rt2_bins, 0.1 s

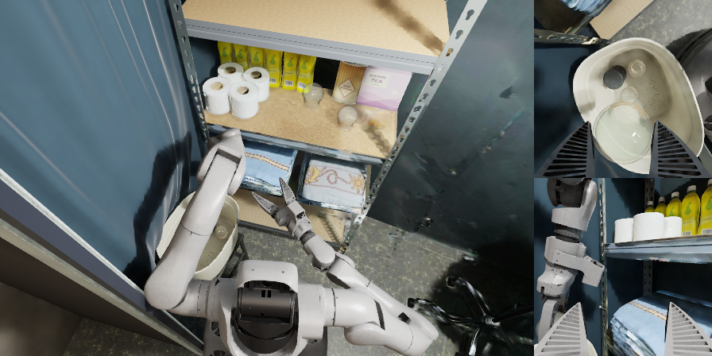R 471 25 514, 80 60 -3, 60 -80 0, 112. L 481 276 394, -8 29 -96, -73 -67 -14, 86. Camera -182 -8 1538, 56 3 -83, 6 -100 1

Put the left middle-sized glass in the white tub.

0 129 120 133 128 129 126 15 128 128 128 128 128 128 84
